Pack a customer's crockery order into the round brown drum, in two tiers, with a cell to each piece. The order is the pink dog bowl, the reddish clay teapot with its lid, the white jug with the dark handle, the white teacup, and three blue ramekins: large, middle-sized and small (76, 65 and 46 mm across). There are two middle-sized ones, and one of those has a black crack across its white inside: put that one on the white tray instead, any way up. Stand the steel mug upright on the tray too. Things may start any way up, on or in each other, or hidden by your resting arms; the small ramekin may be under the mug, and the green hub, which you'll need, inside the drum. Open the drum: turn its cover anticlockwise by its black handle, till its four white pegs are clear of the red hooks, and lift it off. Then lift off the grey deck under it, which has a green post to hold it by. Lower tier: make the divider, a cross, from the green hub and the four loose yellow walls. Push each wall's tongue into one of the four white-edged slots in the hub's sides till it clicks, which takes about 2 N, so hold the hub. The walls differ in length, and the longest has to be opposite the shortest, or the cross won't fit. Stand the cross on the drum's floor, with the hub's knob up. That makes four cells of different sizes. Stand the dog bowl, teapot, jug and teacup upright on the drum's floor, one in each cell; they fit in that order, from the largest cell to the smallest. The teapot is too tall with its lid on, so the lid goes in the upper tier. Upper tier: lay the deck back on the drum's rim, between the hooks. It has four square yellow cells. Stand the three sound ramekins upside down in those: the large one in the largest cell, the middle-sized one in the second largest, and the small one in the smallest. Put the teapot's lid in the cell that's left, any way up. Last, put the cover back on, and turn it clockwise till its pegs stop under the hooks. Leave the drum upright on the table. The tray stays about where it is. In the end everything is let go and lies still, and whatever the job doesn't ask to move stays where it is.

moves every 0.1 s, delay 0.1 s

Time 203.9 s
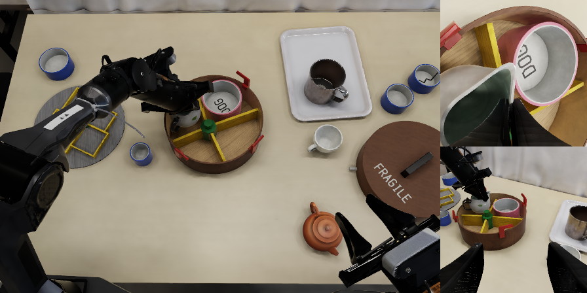C568 R553646282454530584588499548053 L487690349543588523589455506004

L499518496
L499518496
L499517496
L499517496
L499518496
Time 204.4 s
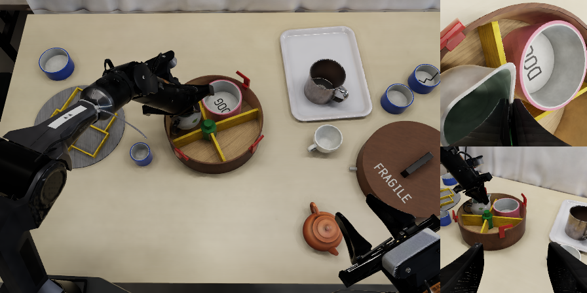C568 R553646282454530584588499548053 L487693349543588523589455506004

L499516496
L499515496
L499514496
L498513496
L498512495
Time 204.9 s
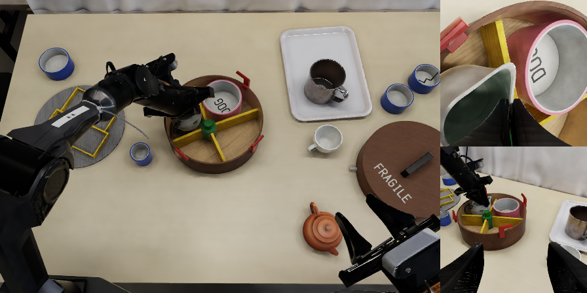C568 R553646282454530584588499548053 L487695349543587523589455506004

L498511495
L498510495
L498510496
L498510496
L499508496
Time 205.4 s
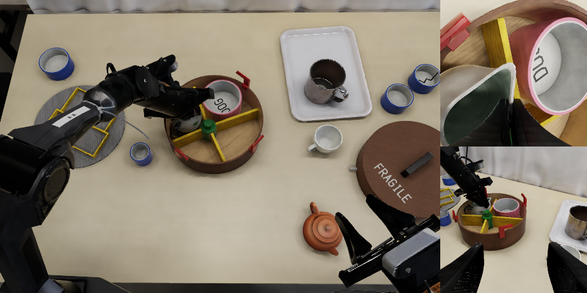C568 R553646282454530584588499548053 L487697348543588522589455506004

L500505497
L500502499
hold
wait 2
R500500504497501498500 L500500500500500500524
R500499509494503495500 L500500500500500500524
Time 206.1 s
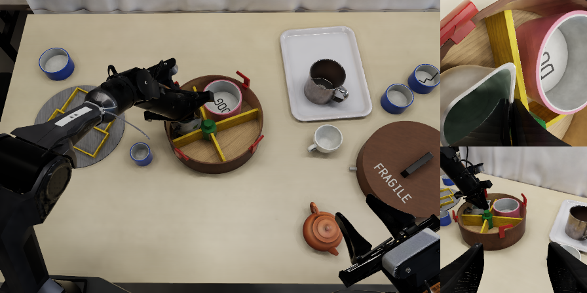C568 R553646282454530584588499548053 L487698348542588521589455507007

R499499522488505491467 L497494500500500500517
R500499532483507487467 L495489499
R500503542478508486481 L489479497
R503507548476509486500 L484470496
R506516553475508488500 L474461492502500502500
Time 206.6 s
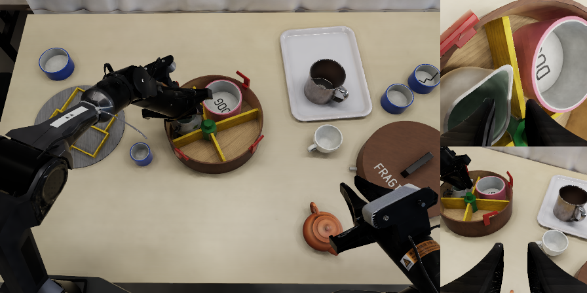C568 R553646294468553579591496541021 L486695348543588522589455506027

R507522555474506490500 L467456489504500504500
R511531557473506492500 L457451482508499506500
R515537558473506493500 L449450478510499508500
R520546556473505496500 L444452471511498509500
R523552553474505497500 L442455467512498510500
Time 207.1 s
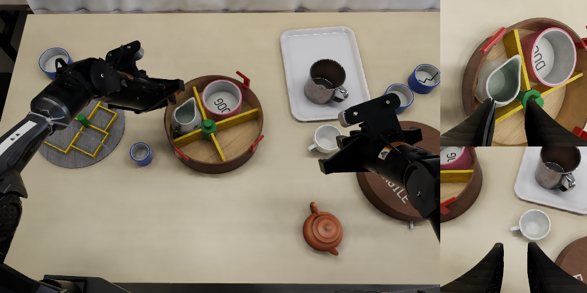C568 R558658318484582555595497532021 L471675344538586533591459502027

R526556546476505500500 L441460461512497511500
R527558540477505501500 L441463457513497513500
R523547528482503502500 L442469452513497514500
R517535518487502502500 L443473449513496515500
R508518508493501502500 L444481445513494517500
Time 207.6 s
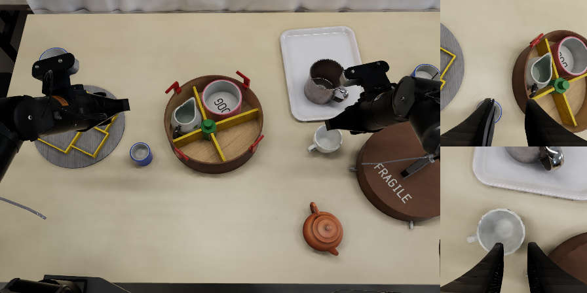C568 R569681335487595527597506525021 L448657329525582552596471500027

R503507503496500502500 L445486442513493518500
L447494440512492519500
L449499439511490519500
L461504451508492516500
L470506463506493513500
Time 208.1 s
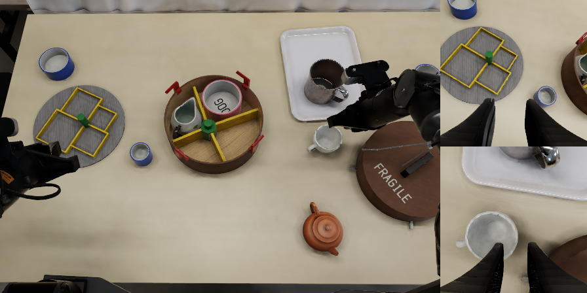C568 R570684336486596523597508525021 L427650306501571570600493506027

L483505480503496508500
L491505490500498504500
L495503496
L496503497
L498503497
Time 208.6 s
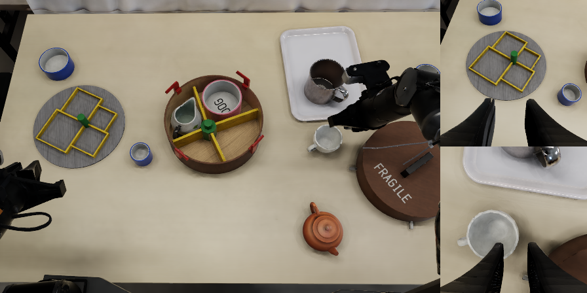C568 R570684336485596522596509525021 L421651300492567574600501510027

L499503497
L499503497
L499502498
hold
hold
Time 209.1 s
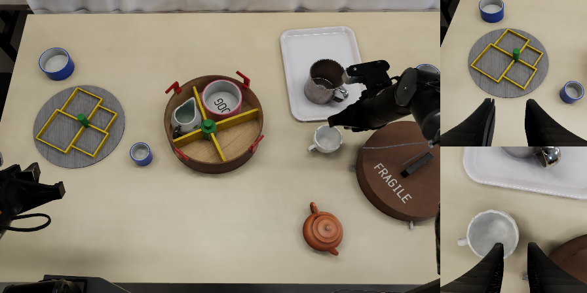C568 R570684336485596522596509525021 L421651299491568573599502510027

hold
R499504500
R498508501
R497517501
R496525501502500500500
R495531500
R495533500
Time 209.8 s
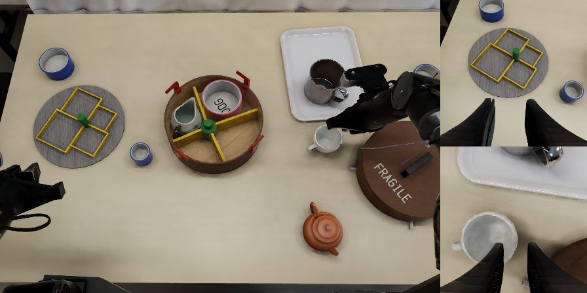C568 R570689336485596522597509524021 L421651299491568573599502510027

R495529500
R495525500
R496517500
R496512499
R497507499
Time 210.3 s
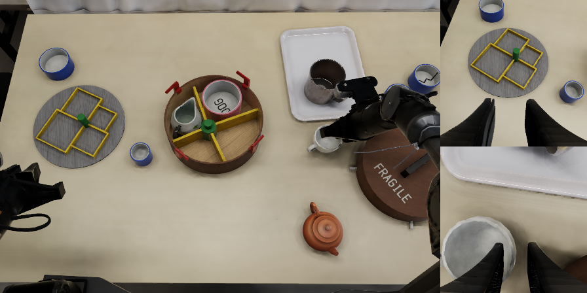C568 R569698337485596523597509524021 L421651299491568573599502510027

R497504499
R497503498
R497503498
R497503498
R498502499
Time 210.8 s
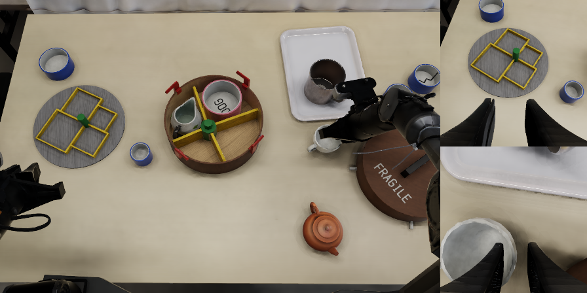C568 R569699336485596523597509524021 L421651299491568573599502510027

R499501499
hold
R500501500500500499488
R500500500500500499488
R500500500500500500494
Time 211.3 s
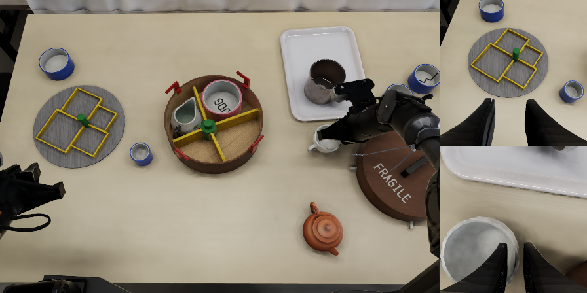C568 R568700336485596524597509525012 L421651299491568573599502510027

hold
hold
hold
R500500500500500500492
R500500500500500500492
R501500500500500500495
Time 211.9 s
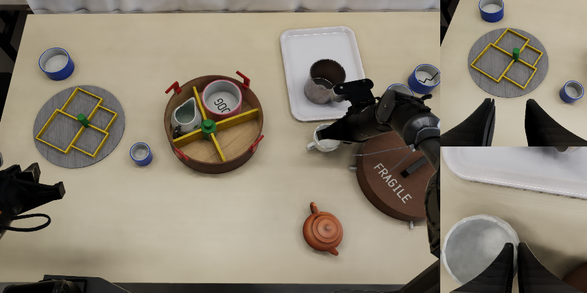C568 R568700336485596524596509525005 L421651299491568573599502510027

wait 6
R500494500
R501488500
R496475499
R491462499501502500496
R475449499503505501496
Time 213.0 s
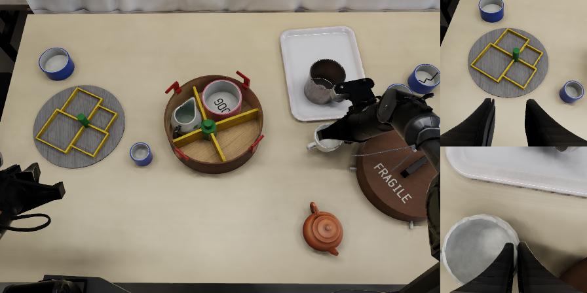C568 R568697336485596523596509525005 L421651299491568573599502510027

R461443497505507502496
R449441494506510504496
R444441491506513505496
R438448490503516505496
R435455489501518506496
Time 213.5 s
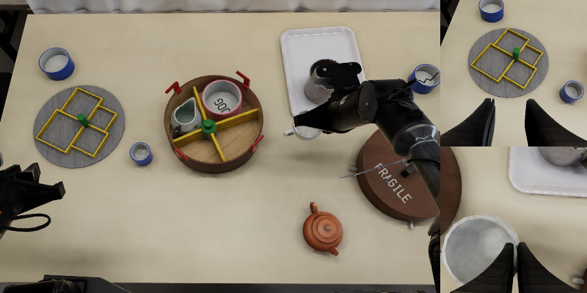C568 R551677333485595529598511515005 L421651299491568573599502510027

R431472488498521504496
R429485488496522503496
R428503489495523500496
R429515490494523498496
R431522492497522497496
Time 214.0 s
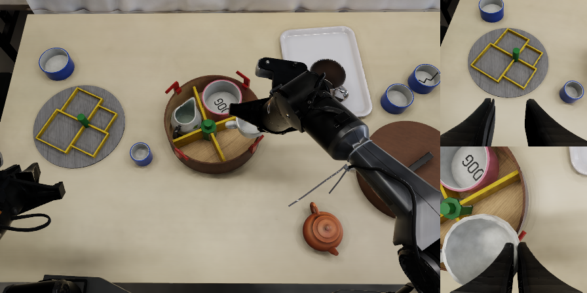C568 R521671329491595528598513488005 L421651299491568573599502510027

R434523493499520497496
R448517494501516498496
R462510496502512499496
R480501498502507500496
R493496501502504500496
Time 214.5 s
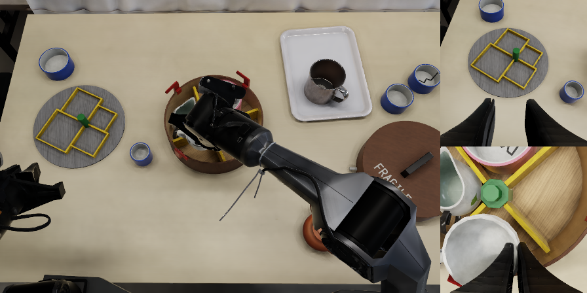C568 R497681326500596527594509468005 L421651299491568573599502510027

R499494502
R500493502
R499493502
R499493502
R500494502
